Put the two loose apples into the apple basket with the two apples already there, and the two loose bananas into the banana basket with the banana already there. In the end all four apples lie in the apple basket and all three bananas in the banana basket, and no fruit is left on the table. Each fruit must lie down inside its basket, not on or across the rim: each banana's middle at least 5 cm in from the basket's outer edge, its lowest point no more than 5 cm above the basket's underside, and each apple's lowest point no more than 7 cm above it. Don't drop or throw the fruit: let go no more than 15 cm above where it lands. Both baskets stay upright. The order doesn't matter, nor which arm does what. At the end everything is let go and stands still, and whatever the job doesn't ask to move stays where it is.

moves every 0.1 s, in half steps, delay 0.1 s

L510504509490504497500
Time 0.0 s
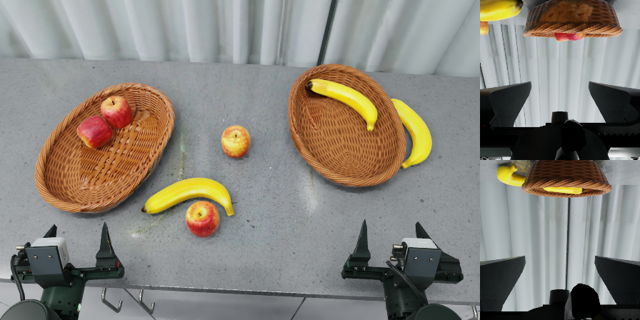C556 R566641318500503600400506500084 L438650318497513599400502497084

L519506515482508495500
L535498526470514494500
L546488534462518492500
L558494539454520494500
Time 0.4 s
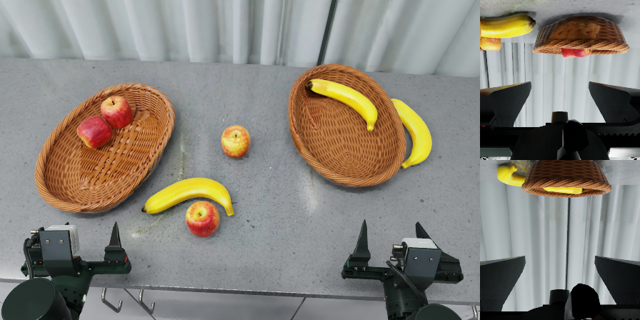C556 R566641318500503600400506500084 L442654321504532595400504503084

L566504539448520493500
L570510536442518497500
L575512530442518501500
L577514524440518505500
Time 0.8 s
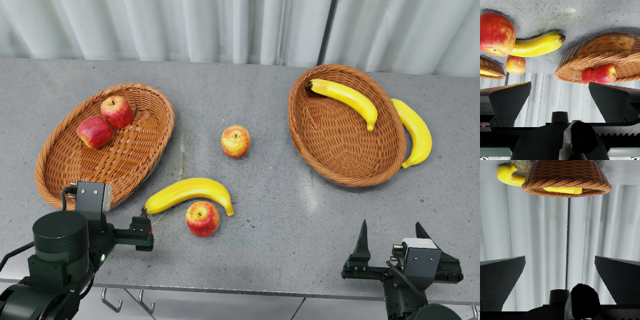C556 R566641318500503600400506500084 L455655328517563576401510514084

L579516520440518507500
L583516514439516511500
L586516508441516515500
L576514500447514517500
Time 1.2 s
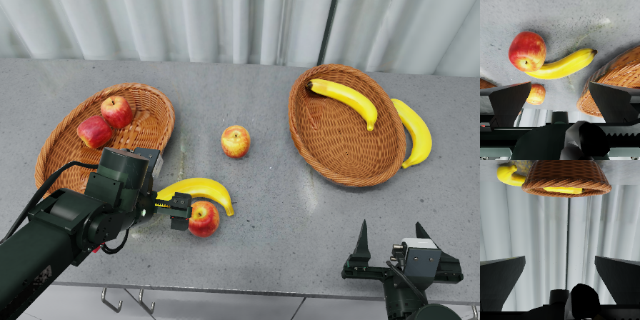C556 R566641318500503600400506500084 L469657332520586548403512521084

L566512495453510518500
L550508495463508514500
L540506494471506513500
L520502495484502507500
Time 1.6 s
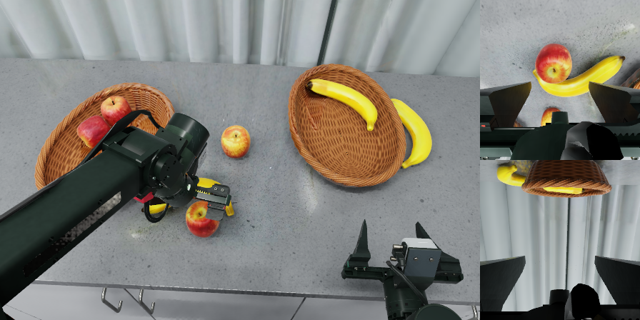C556 R566641318500503600400506500084 L483659332513598515404509526084

L508500496494500504500
hold
L502496504
L502496506
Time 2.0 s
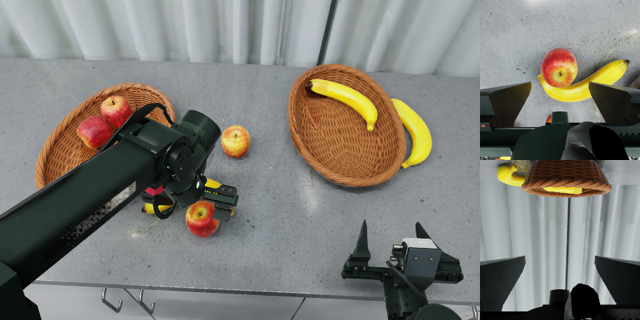C556 R566641318500503600400506500084 L485660331511599510404508526084

L502496506
hold
hold
hold
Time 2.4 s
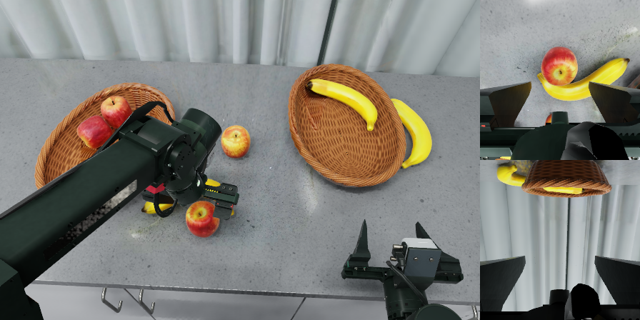C556 R566641318500503600400506500084 L485659332511599510404508526084

hold
L502522500
L506544502498502500500
L506562504
L508566506
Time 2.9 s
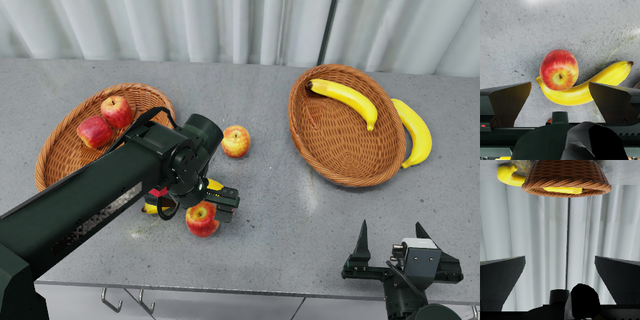C556 R566641318500503600400506500084 L485665332510599509404507526084

L508558506
L508548506
L508536506
L506530504
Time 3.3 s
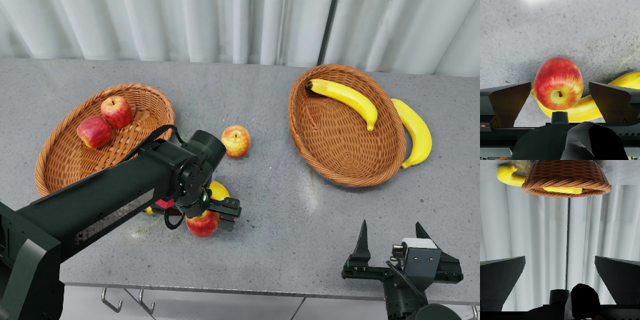C556 R566641318500503600400506500084 L486675333510599509404507526084

L504516502500502500460
L502506500500502500460
L502502500500500500460
L502502500500500498460
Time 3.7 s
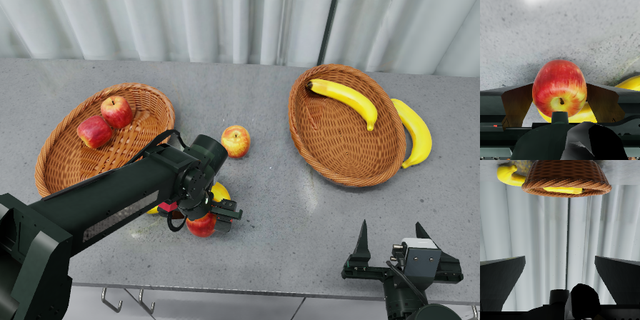C556 R566641318500503600400506500084 L486678333510599509404507527066

L500502500500500498460
L502502500500500498460
L500480498
L500460498
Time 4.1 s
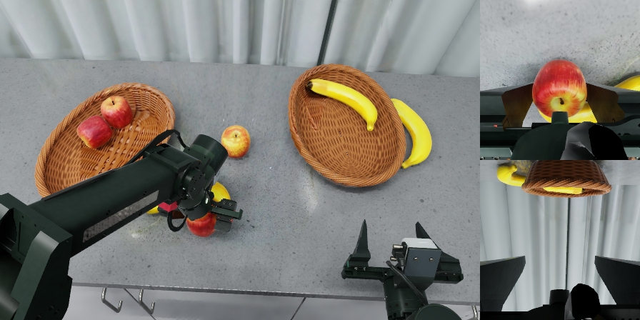C556 R566641318500503600400506500084 L487678333510599509404507527066

L500428500
L500410498
L478404503
L458406508
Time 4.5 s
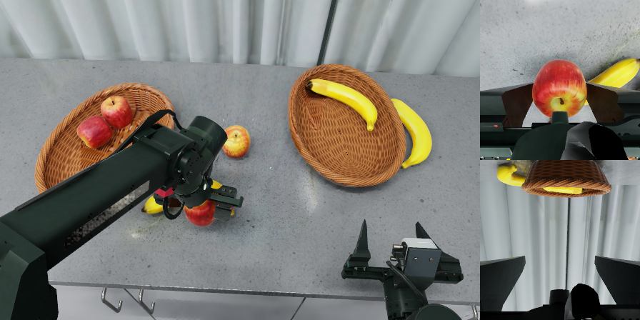C556 R566641318500503600400506500084 L487664334511599511404508527066

L441438513
L439468513
L464490506
L490494499
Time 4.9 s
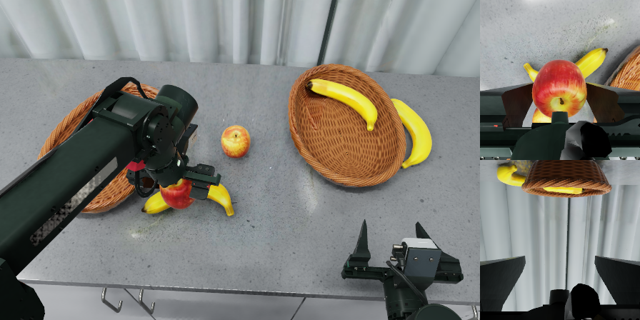C556 R566641318500503600400506500084 L477654337510599510403507525066

L502496498
L502496498
L502496498
L502496498
hold
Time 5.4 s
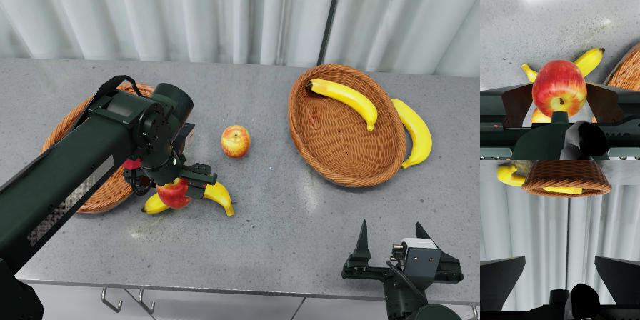C556 R566641318500503600400506500084 L476653337510599509404507526066

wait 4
L481498513502496502490
L463498526502490502490
L430498544502482502490
L405498553500476504490
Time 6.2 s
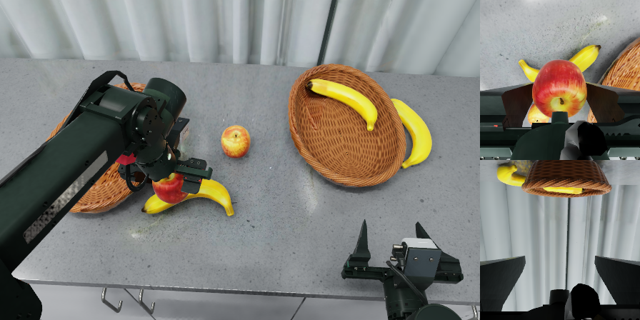C556 R566641318500503600400506500084 L472652340511599511403508523066

L387498552500474506490
L377500550500474506490
L380512540500474506490
L386524532500476504490
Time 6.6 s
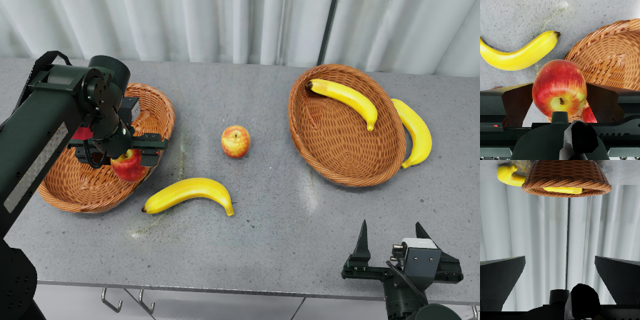C556 R566641318500503600400506500084 L451651350506599513400506505066

L409544523500482504490
L427558520502486504490
L457570514502494502490
L475572511
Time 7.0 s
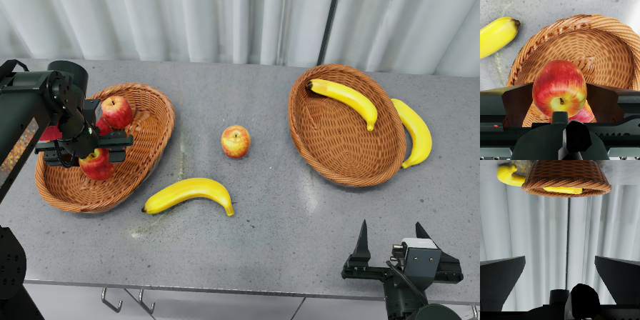C556 R566641318500503600400506500084 L435658354503599513400504493066

L489564509
L493556510
L496542508
L496534506
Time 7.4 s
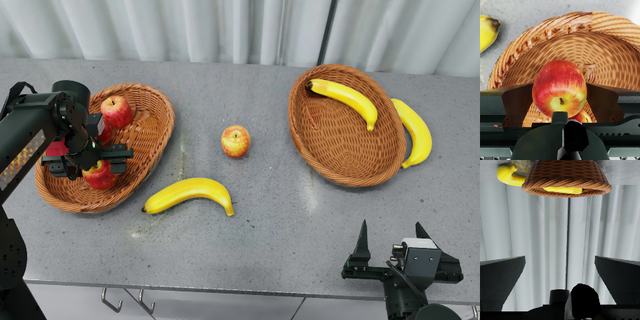C556 R566641318500503600400506500084 L433671355502599514400503493066

L496522502500498502517
L496512500498498502517
L498508500498498502514
L498508500
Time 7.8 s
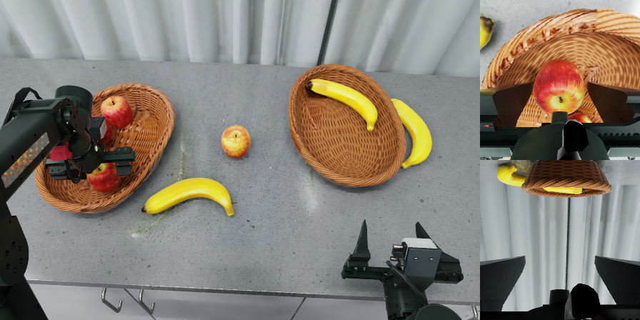C556 R566641318500503600400506500084 L433673356502599514400503493080

L498506500
L498504498
L498502500
hold
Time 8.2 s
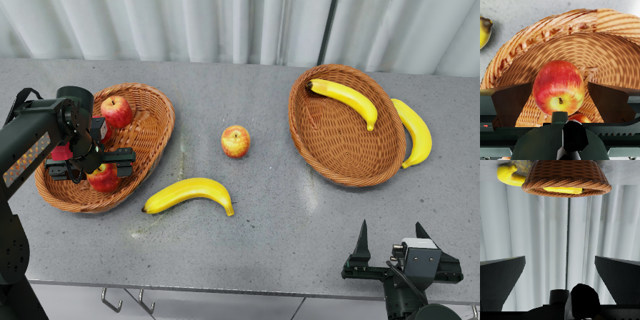C556 R566641318500503600400506500084 L432674355502599514400503493080

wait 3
L498480496
L498458494
L522434509504506498500
L545422524510512499500
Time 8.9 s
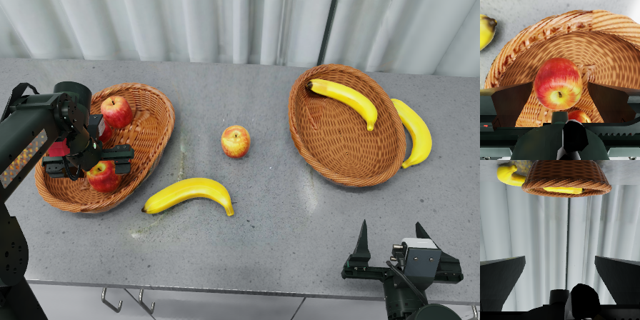C556 R566641318500503600400506500084 L433669356502599514400503493080

L584444542514522499500
L607468556516528499500
L623492558516530497500
L625500559518530497500
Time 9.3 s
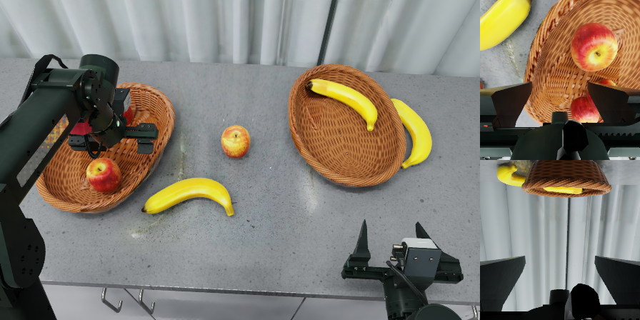C556 R566641318500503600400506500084 L448660365504597523400502508080

L629502553520530495500
L632502547520528495500
L634502539520528493500
L632502533518526493500
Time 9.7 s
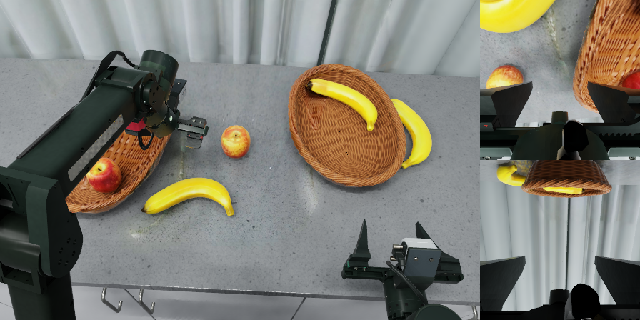C556 R566641318500503600400506500084 L473661374511594532404502527080

L619500524516524493500
L605500515514520493500
L580500510512516495500
L562500509510512495500
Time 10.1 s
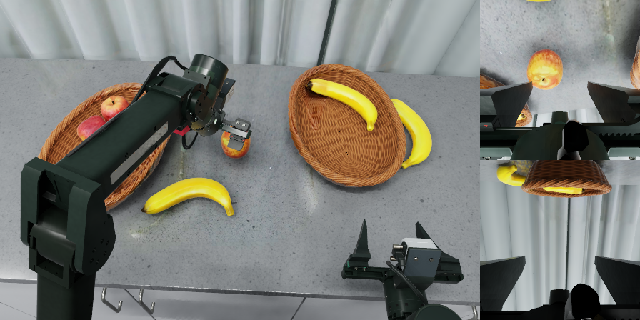C556 R566641318500503600400506500084 L495662377520590538409503541080

L534498508506506496500
L514498507
L504498504
L502500504
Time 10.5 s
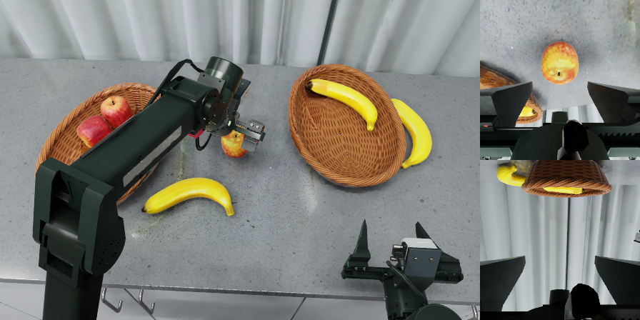C556 R566641318500503600400506500084 L500662378522589540410502544080

L502500504
hold
hold
hold
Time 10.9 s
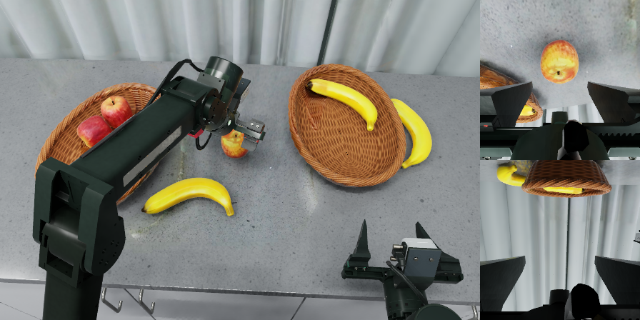C556 R566641318500503600400506500084 L500662378523589541410503544080

hold
L504520504
L508542508498502502500
L509558511
L509562511
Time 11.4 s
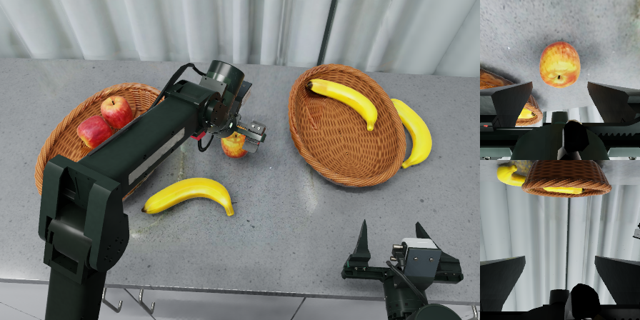C556 R566641318500503600400506500084 L501667380523589540411503545080

L509552513
L507546510
L506534506
L506526506
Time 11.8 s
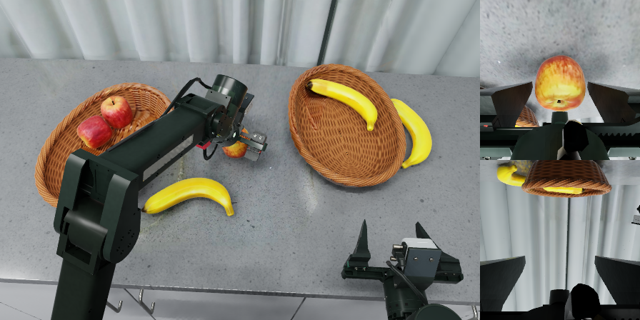C556 R566641318500503600400506500084 L502677382523589540411503545081

L504514504500500500460
L502506500500500500460
L502498500500500500460
L500498500500500500460
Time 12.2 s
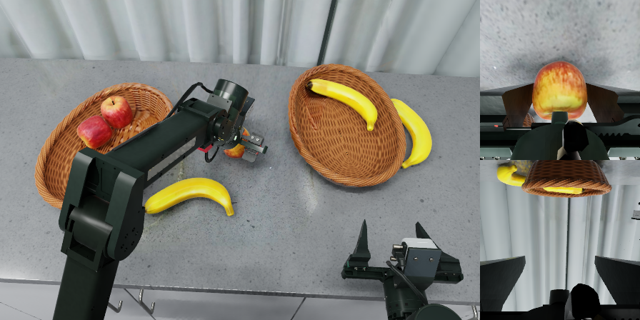C556 R566641318500503600400506500084 L503680382523589539411503545065

L500498500500500500460
L500498498500500500460
L500478498
L500458498
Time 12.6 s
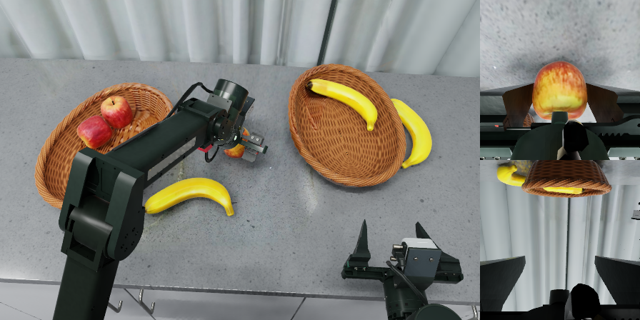C556 R566641318500503600400506500084 L503679382522589539411503545065

L500426500
L500406500
L478400497
L456406496
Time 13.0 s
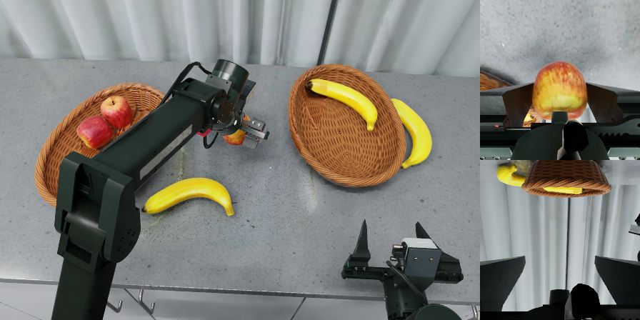C556 R566641318500503600400506500084 L503666383523589540411503545065

L442438495
L432468498
L460490496
L486500495
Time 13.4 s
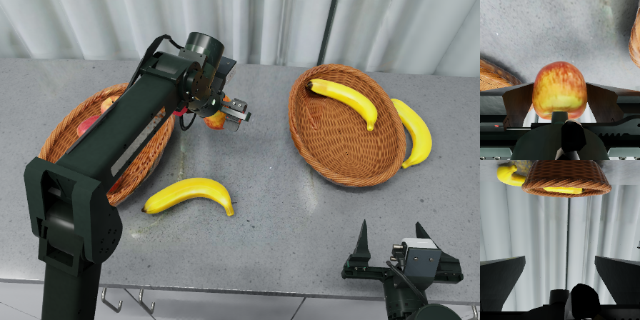C556 R566641318500503600400506500084 L492654384522589540410503544065

L504500492
L502498494
L500496496
L502496498
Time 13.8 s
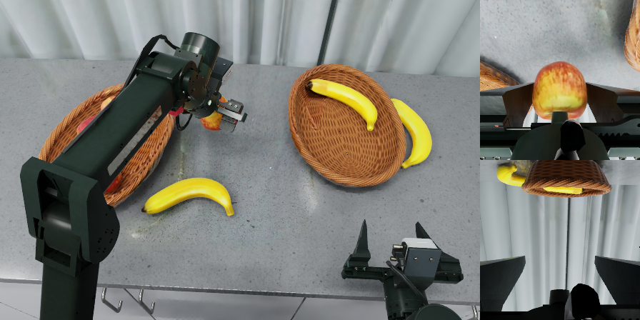C556 R566641318500503600400506500084 L492655383523589539411503545065

L500498498
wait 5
L476500501496492500490
L452498502492484500490
L416496498486470499490
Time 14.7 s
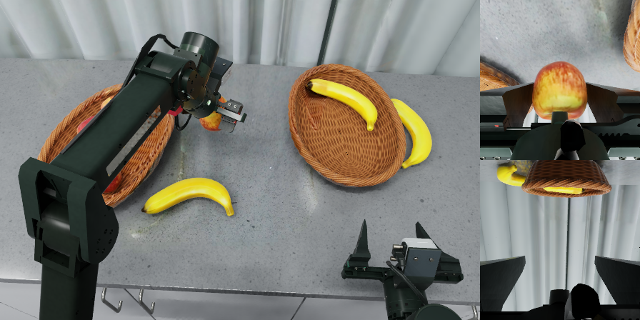C556 R566641318500503600400506500084 L490655383522590538410503544065

L386492498480460501490
L368492489476452501490
L361498481474446501490
L367516471472446501490
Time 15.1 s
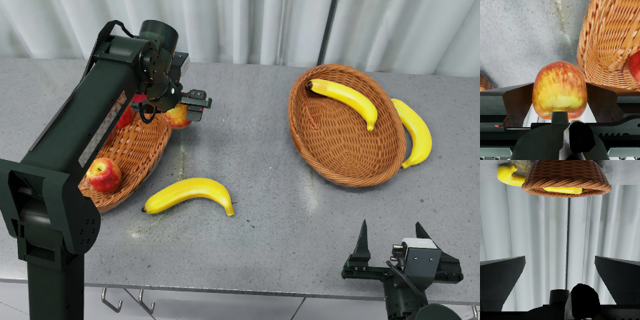C556 R566641318500503600400506500084 L469652382514594532402508519065

L375522469474448501490
L401542471476458501490
L419558476480462501490
L451570483486474499490
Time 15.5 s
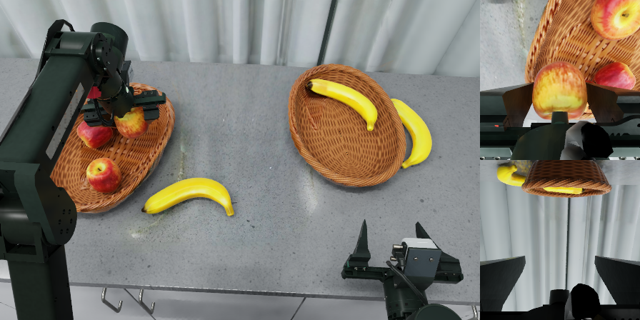C556 R566641318500503600400506500084 L448657376506598520401509488065

L470574494492484500490
L488564505498492502490
L496556508
L498542508500496502490
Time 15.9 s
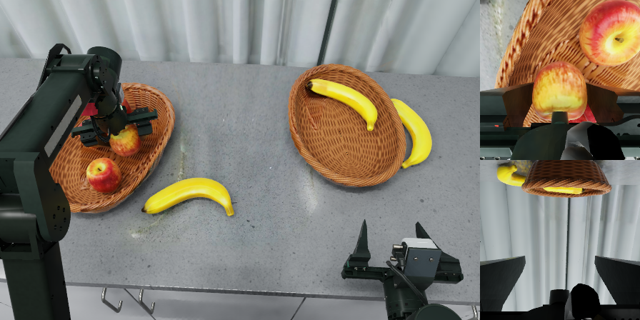C556 R566641318500503600400506500084 L443669374505599514403508479065

L496532506
L496520504500496502517
L496510502500498502517
L496506502500498502514
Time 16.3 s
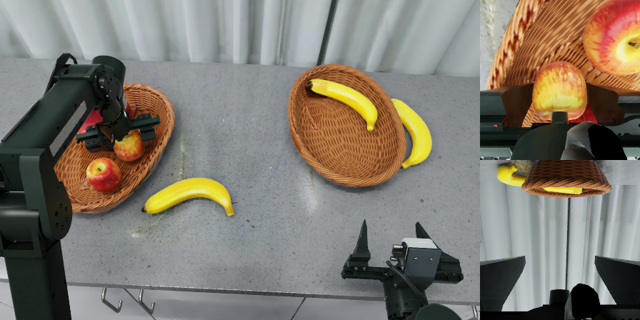C556 R566641318500503600400506500084 L444674375505599515403509478072

L496506500
L496506500
L496506500
L496506500
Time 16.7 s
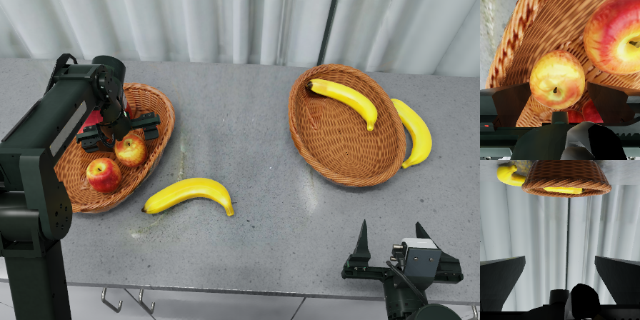C556 R566641318500503600400506500084 L443674375505599515403508478079

L496504500
hold
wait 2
R491504512494494494494 L498478498
R483508523489488489494 L498456496504500500500
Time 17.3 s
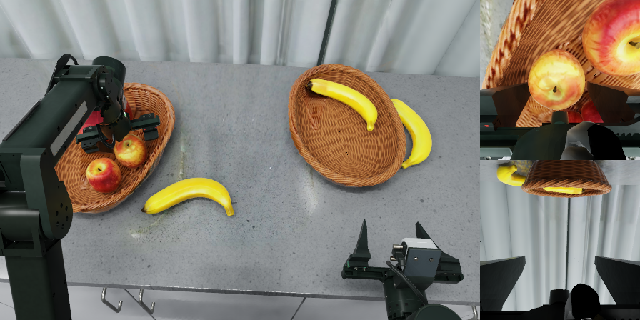C556 R566642319499504600400506499083 L443674375504599514403508477079

R468506540483476481490 L497420488514502501500
R457504552481468475493 L495396480524504501500
R445506559480460469500 L492400460540506502500
R437508563478456467500 L491418441550508505500
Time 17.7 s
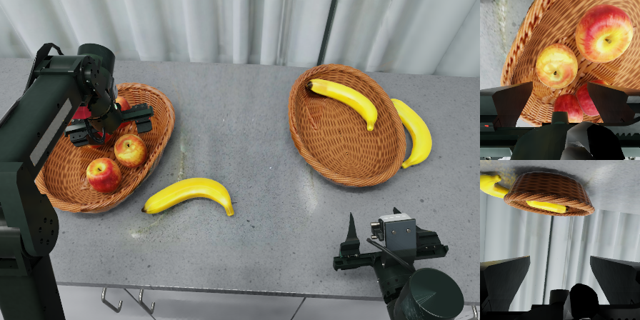C556 R560646326486521597403517482073 L442660371504597524403510478079

R429512560478454467500 L491440437558508505500
R427518556478452467500 L491454437564508507500
R423522550478450467500 L491468433566508507500
R420526546478450469500 L491468433568508510500
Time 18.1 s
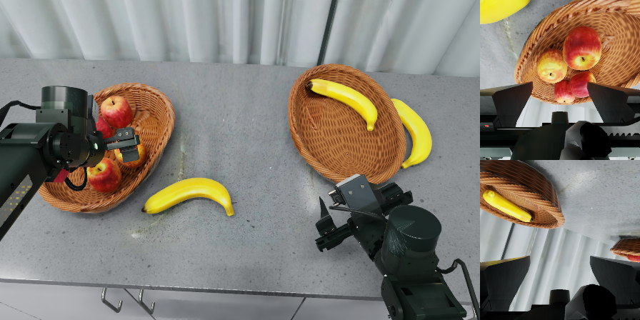C556 R547648338465541584418530451073 L441653355503584555402512486079

R414528540478448469500 L494468432569506512500
R412530535477446471500 L496466430569506512500
R408530529479446473500 L496466428567504514500
R407532525479444473500 L496466428567504514500
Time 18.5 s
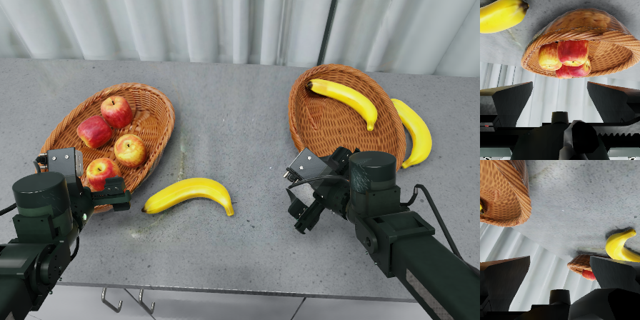C556 R531652347450559563446535424073 L439651339500555583401510494079

R401532519479442475500 L495468434559502513500
R399532513479442477500 L499468442552502511500
R396534505479442479500 L498474458538500508500
R396534501479442479500 L500482470528500507500
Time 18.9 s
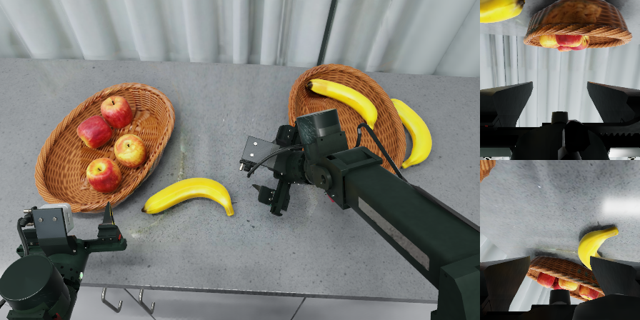C556 R512656352443574536482531407073 L439649326499524597400505497079

R394534492479442481500 L501484484516500505500
R393536486477442483500 L500488494508500502500
R405534481479448485500 L502492498
R419532476479454487500 L502492500
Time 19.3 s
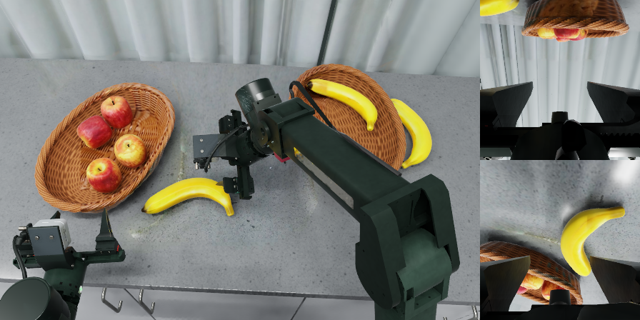C556 R492660354444583507520522405073 L438648324497516599400503497079

R439526477482464491500 L502492500
R453524478482472493500 L502492498
R477520483486484495500 L500492500
R495516484490494497500 L500498500
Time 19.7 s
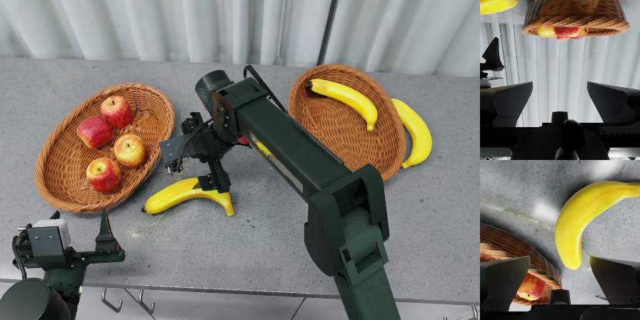C556 R480662353449586490541514410073 L438648324497515599400503497079

R503512488494498500500
R500510494
R498506496
R498504496
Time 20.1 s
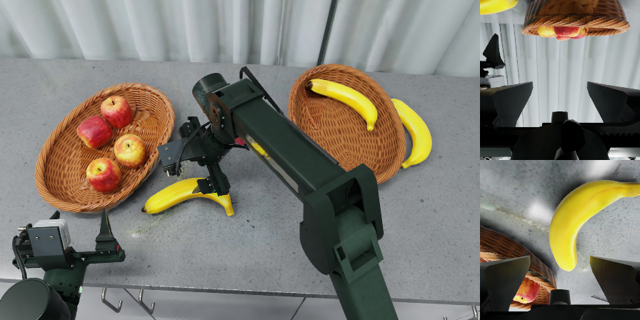C556 R480664351450586487543511410073 L438647324497515599400503497079

R498506496
R500506498
R500506498
R502504498
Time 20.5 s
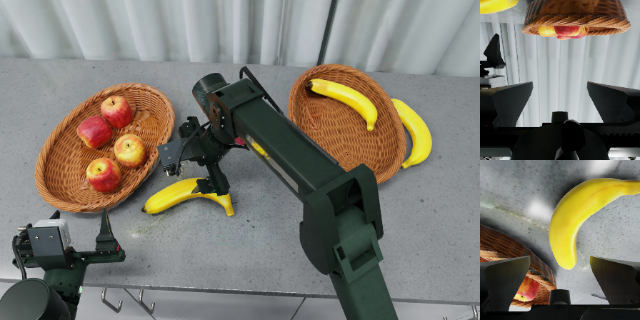C556 R480664351450585487543511410073 L438647324498515599400503497079

hold
hold
R494520498
R490536497498500500500
R484546499
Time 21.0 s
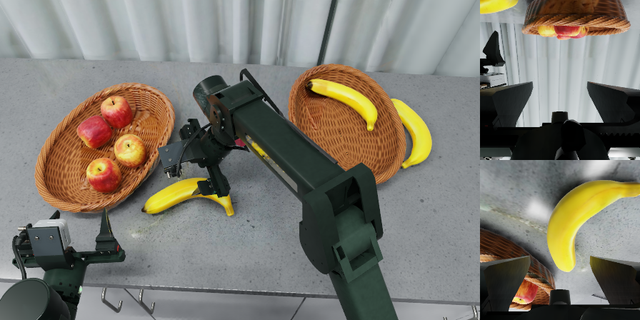C556 R480665351450585486543510410073 L438647324498515599400503497079

R480548499
R480540501
R484536503
R488526503
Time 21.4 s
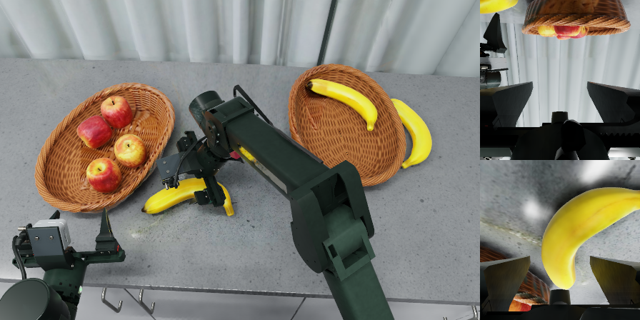C556 R477675350450585485544509411073 L438647324498515599400503497079

R490520503
R492510502500500500460
R496504502500500500460
R498500502500500500460
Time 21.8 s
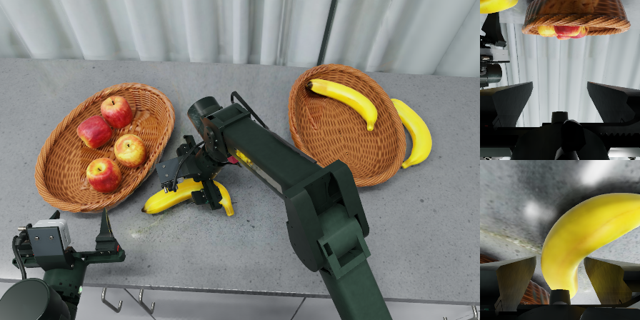C556 R476678351450585485544510411058 L438647324498515599400503497079

R498498500500500500460
R496498500500500500460
R496498500500500500460
R504482500
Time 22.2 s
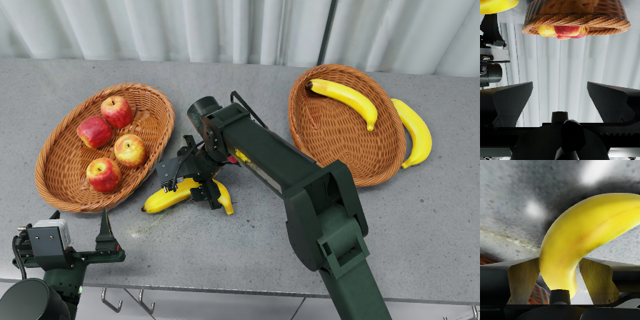C556 R476678351450585485544509410045 L438647324498515599400503497079

R510464499
R518436497
R524412501
R536400504
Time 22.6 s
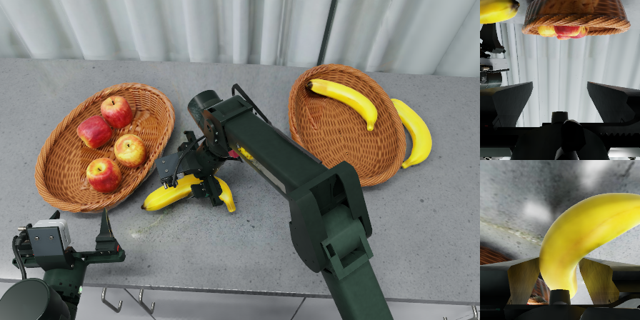C556 R477674350451585484544508410045 L438647324498515599400503497079

R544400500
R550426503
R550452507
R532480504
